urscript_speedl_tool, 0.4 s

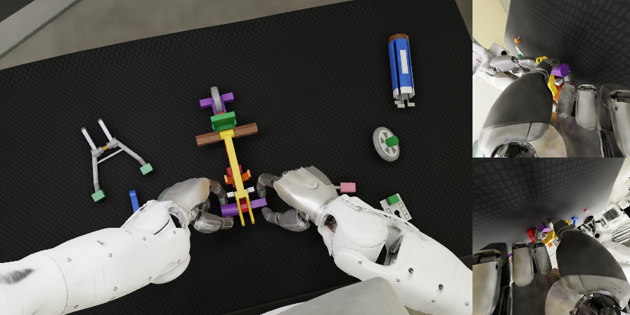R 55 894 145, -50 87 -4, 16 5 -99, 18, tips -41 -83 194, -39 -109 194, -20 -77 100, 0 -78 94, 18 -84 82. L -20 898 126, 56 81 -17, -32 40 86, 22, tips -42 81 193, -42 113 193, -22 77 101, -3 78 96, 16 84 85. Camera 940, 0 97 26, 100 0 0

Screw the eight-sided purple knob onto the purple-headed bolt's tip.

speedl(in_tool([-0.004, 0.000, -0.015, -0.01, 0.00, -0.02]), a=5) # right
rq_move(199) # right
set_thumb([0.000, 0.000, 0.000]) # right
set_index([0.000, 0.000, 0.000]) # right
set_middle([0.000, 0.000, 0.000]) # right
set_ring([0.000, 0.000, 0.000]) # right
set_little([0.000, 0.000, 0.000]) # right
speedl(in_tool([-0.001, -0.001, 0.000, 0.00, 0.00, 0.00]), a=5) # left
rq_move(200) # left
set_thumb([0.000, 0.000, 0.000]) # left
set_index([0.000, 0.000, 0.000]) # left
set_middle([0.000, 0.000, 0.000]) # left
set_ring([0.000, 0.000, 0.000]) # left
set_little([0.000, 0.000, 0.000]) # left
